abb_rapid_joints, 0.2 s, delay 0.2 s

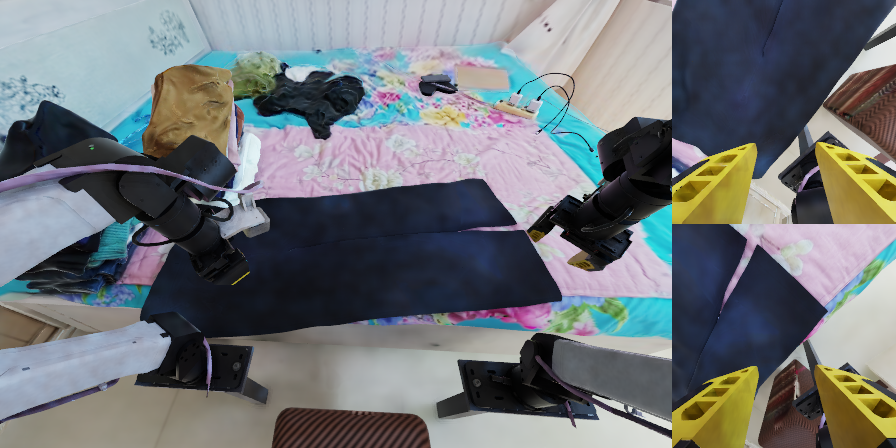R joints -16 67 61 -73 1 30, 203 -370 163, 17 -6 -98, -71 -69 -8, 56. L joints -29 57 56 -77 0 20, 149 231 169, 19 -9 -98, -74 -66 -8, 57. Camera -92 6 563, 65 7 -76, 7 -100 -4
T_ROB_R: MoveAbsJ [-16.0,67.5,60.6,-72.8,0.6,30.1], vmax, fine, tool0;
T_ROB_R: g_MoveTo 56.4;
T_ROB_L: MoveAbsJ [-28.5,56.6,56.2,-77.5,-0.4,20.4], vmax, fine, tool0;
T_ROB_L: g_MoveTo 57.4;

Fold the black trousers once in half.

T_ROB_R: MoveAbsJ [-18.9,67.2,51.1,-67.0,1.1,41.6], vmax, fine, tool0;
T_ROB_R: g_MoveTo 50.6;
T_ROB_L: MoveAbsJ [-42.4,57.2,46.6,-71.7,-1.8,17.7], vmax, fine, tool0;
T_ROB_L: g_MoveTo 50.9;
